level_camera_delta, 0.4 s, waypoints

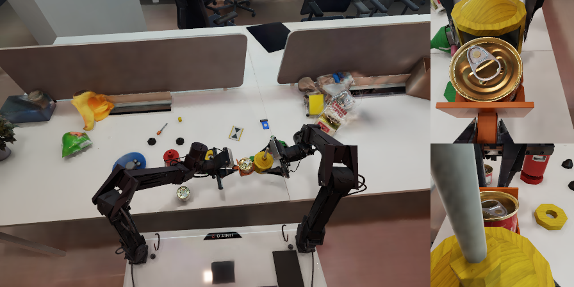R 168 779 443, -91 39 -11, -16 -8 98, 74. L 59 790 426, 89 42 17, 15 9 -99, 14. Camera 913, -2 82 57, 100 2 0

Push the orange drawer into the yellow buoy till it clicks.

R500500500500500500459 L502509503499499503486
